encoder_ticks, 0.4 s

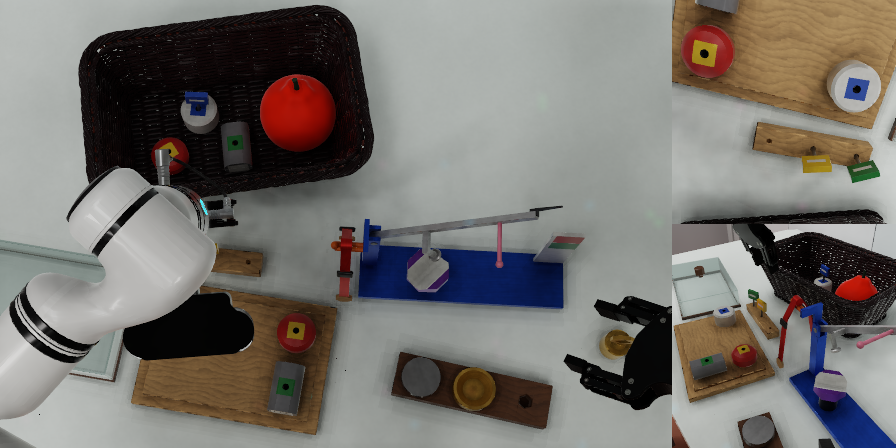R joints 75 92 -93 112 110 107 168, 249 -188 172, 39 66 -64, 86 -52 0, 51. L joints -35 -111 -75 -100 -21 101 -47, 375 181 127, 33 3 -94, -9 100 0, 35. Camera 93 41 1025, 29 0 -96, 1 -100 0
2902,3094,984,3319,3304,3265,3959,51,1648,782,1196,906,1813,3192,1515,35

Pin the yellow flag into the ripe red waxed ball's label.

2902,3094,984,3319,3304,3265,3959,52,1662,789,1235,923,1810,3154,1487,36
